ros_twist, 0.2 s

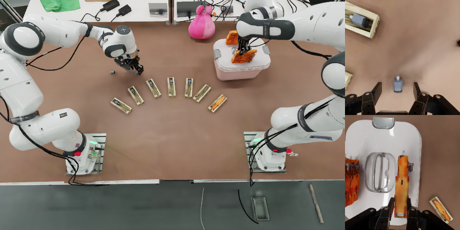R 477 -377 245, -1 -11 -99, -100 -9 2, 24. L 513 253 25, 0 0 -100, 60 80 0, 62. Camera -233 21 1052, 38 -1 -93, -2 -100 0

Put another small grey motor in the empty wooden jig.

right_twist: {linear: {x: 0.000, y: -0.002, z: -0.001}, angular: {x: -0.01, y: 0.00, z: 0.00}}
right_gripper: {position: 0.000}
left_twist: {linear: {x: -0.003, y: -0.001, z: 0.002}, angular: {x: 0.00, y: 0.00, z: 0.00}}
left_gripper: {position: 0.062}
